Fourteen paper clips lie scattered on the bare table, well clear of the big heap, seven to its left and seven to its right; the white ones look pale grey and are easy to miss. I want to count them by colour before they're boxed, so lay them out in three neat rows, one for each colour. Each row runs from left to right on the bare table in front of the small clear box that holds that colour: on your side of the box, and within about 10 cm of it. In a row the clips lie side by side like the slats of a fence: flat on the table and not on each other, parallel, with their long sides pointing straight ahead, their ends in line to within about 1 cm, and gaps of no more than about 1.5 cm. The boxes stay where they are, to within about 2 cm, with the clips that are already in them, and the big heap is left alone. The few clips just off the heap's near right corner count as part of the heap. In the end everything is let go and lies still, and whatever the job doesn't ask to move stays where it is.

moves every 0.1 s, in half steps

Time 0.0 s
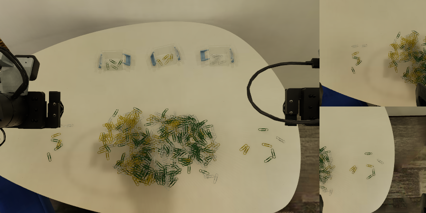C564 R570640315502590543600499497098 L431640318499589546600503498098

L494512499496496498460
L488524497494490495460
L477550493489486493460
L469570490483482490469
L473560493487484490477
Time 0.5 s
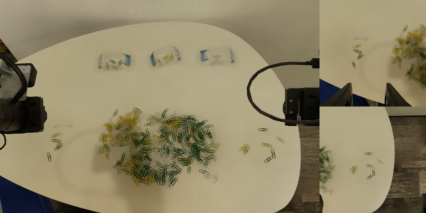C564 R570640315502590543600499497098 L426648316498592539600501504032

L476560495487486490492
L476566497487486492500
L470580495483486490500
L478560498487488492500
L478560500489488495500
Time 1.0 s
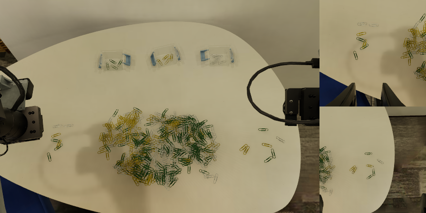C564 R570640315502590543600499497098 L421661314498596529599498513028

L478562500489490495500
L473580493483486494500
L477562493485488494500
L476564495484488496500
L477566493486486498500
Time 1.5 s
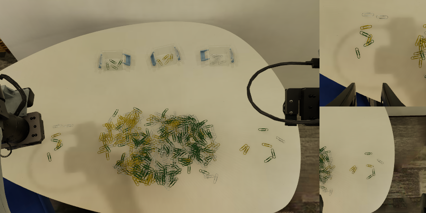C564 R570640315502590543600499497098 L417673314500598521598496518028

L473584489480484498500
L479566490484486498500
L479564494484486498500
L479568494484484500500
L479580490480482498500
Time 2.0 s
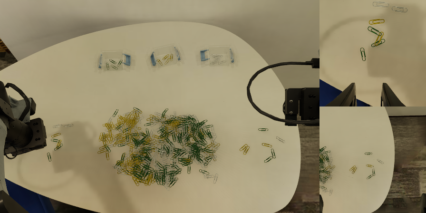C564 R570640315502590543600499497098 L413686313500599512597497525028

L483566488482484498500
L487554489486484500500
L489544493488482501500
L493546489488482501500
L495542487486484498500
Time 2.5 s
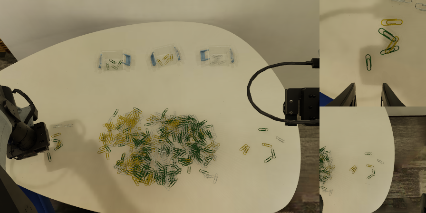C564 R570640315502590543600499497098 L410698313500600503594499534028

L498534486490486499500
L499528490492490499500
L501528488494492499500
L502522486494494499500
L502520486494494499500
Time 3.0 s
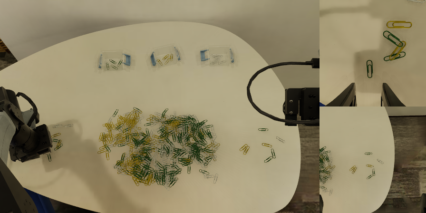C564 R570640315502590543600499497098 L410703313499600502593500537028

L502520486494496497500
L504520486492496497500
L504520484492496497500
L504520486492496497500
L504516484492496497500
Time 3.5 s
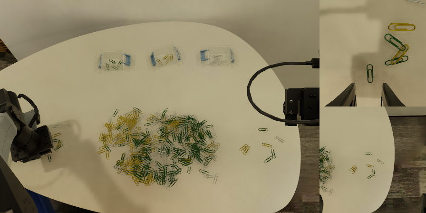C564 R570640315502590543600499497098 L409705314499600503593500537028

L504512484492496497500
L504510484492496497500
L506508485492496497500
L506508483492496497500
L506508483492496497500
L506508483490496497500
L506508483492496497500
L506508483492496497500
L506508483492496497500
L506506483492496497500
L506506483492496497500
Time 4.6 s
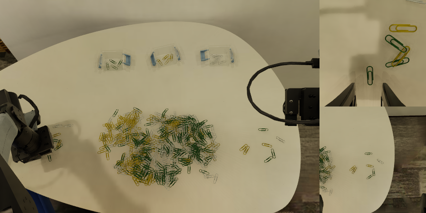C564 R570640315502590543600499497098 L409706314499600503593500538028

L504506484492498497500
L504506484492498497500
L504506484492498497500
L504504484492498497500
L504504484492498497500
L504506484492498497500
L504506484492498497500
L504506484492498497500
L504504484492498497500
L504504484492498497500
L504504486492498497500
L503504488494498497500
L503504488494498497500
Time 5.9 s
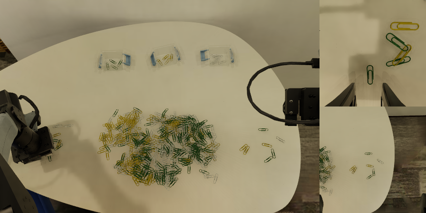C564 R570640315502590543600499497098 L409706313499600502592500538028

L503502488494498499500
L503502488
L507508491494498497500
L511514491494498497500
L513520491494498497500
L511522493
L506522497
L506520499
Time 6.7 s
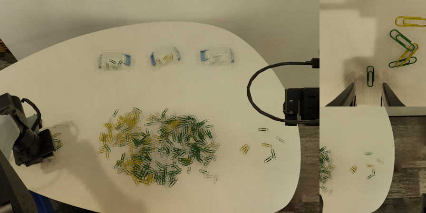C564 R570640315502590543600499497098 L410709312500600500592500540028

L506520499
L506520501
L506518501
L506518501
L506516501
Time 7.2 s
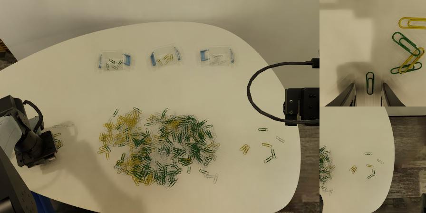C564 R570640315502590543600499497098 L410712312500600500592500540028

L506518499
L506518497
L506518497
L506518497
L506518497
L506518497
L506518497
L506518497
L506518497
L504512498498500500479
L504506498500500500479
L504506498498500498489
L506506497
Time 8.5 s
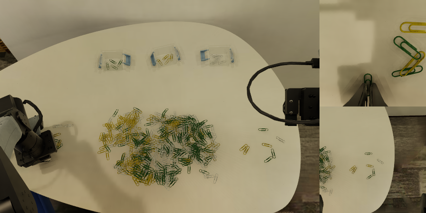C564 R570640315502590543600499497098 L409712312499600500592501540006

L506506497
L506506497
L506508497
L506508497
L504506496
L504506496498500498508
L504478496
L504450496
L513426508498504498500
L517404524504508500500
L533412544506512501500
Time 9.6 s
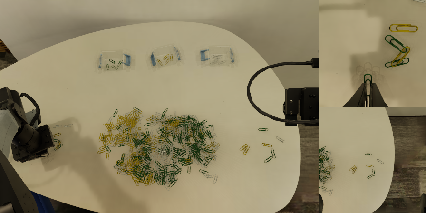C564 R570640315502590543600499497098 L410704315499600500592501538006

L548428554504514498500
L556446557502512498500
L556468561500510496500
L558486561498510496500
L557494565498510496500
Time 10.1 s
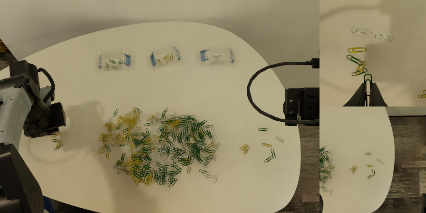C564 R570640315502590543600499497098 L419697327498600504596501529006

L557492569500510498500
L556488575504508498500
L554488574504508498500
L554490572504508498500
L554492572502510498500
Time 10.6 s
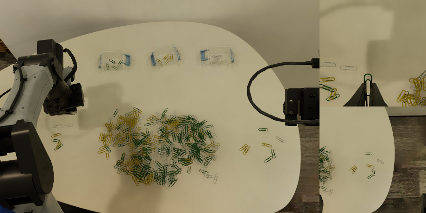C564 R570640315502590543600499497098 L430697344499600506598500520006

L555492570502510498500
L555492570502512498500
L557492569502512498500
L557492569502512498500
L557498567500512500500
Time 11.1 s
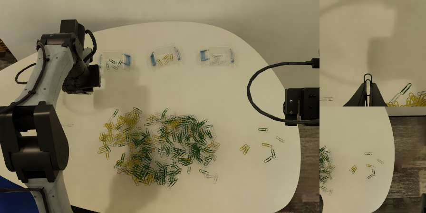C564 R570640315502590543600499497098 L440697360499599510599500511006

L555506565500512500500
L552512558500512500500
L542524543498512500500
L531530530498514500500
L522528519498512500500
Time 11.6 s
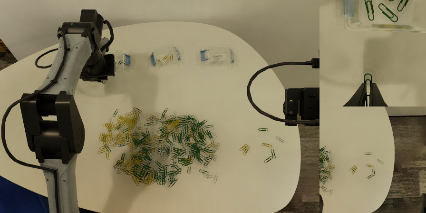C564 R570640315502590543600499497098 L448702371500599510600500505006

L515526512500512500500
L513520511502512500500
L511514511504512500500
L511520505502510500500
L510526501500508500500
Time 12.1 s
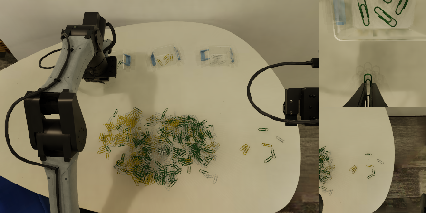C564 R570640315502590543600499497098 L449705372500599511600500501006

L510524499500508500500
L510520501500506500500
L510520503500506500500
L510516503
L510520501
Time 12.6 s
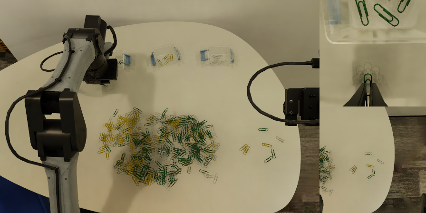C564 R570640315502590543600499497098 L449708372500599511600500501006

L510518499
L510514499
L510512497
L510508497
L510508497
L510508497
L510508497
L510508497
L510508497
L510506497
L510506497
L510506497
L510506499
L508506499
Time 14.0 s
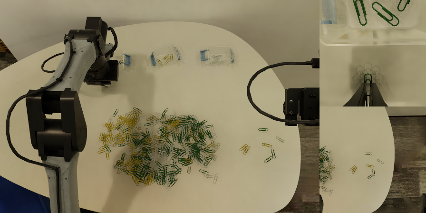C564 R570640315502590543600499497098 L449709372500599511600500500006

L508506499
L506506501
L506506501
L506506501
L506504501
L506504501
L506504501
L504502500
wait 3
